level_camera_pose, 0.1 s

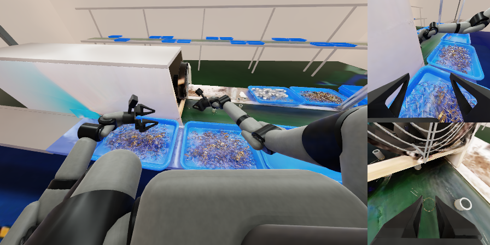R 82 475 627, -67 58 47, 57 1 82, 28. L -149 352 377, 91 26 33, 34 0 -94, 89. Base. Camera 501, 0 72 69, 100 0 0
R520619407433558547557501582028 L463588344591526533534500406089 B500500500

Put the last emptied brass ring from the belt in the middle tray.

R524611406433557548557499582018
